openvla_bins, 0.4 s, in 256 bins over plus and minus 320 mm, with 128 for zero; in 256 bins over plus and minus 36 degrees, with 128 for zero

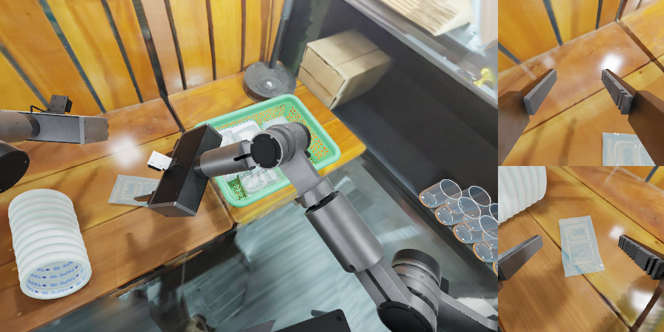R -212 28 495, -77 16 61, 22 -84 50, 85. L -355 -92 523, -10 -19 98, 99 6 11, 50. Camera 559, 12 -48 -87

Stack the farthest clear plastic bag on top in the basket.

126 131 135 128 128 127 236 128 128 128 128 128 128 138
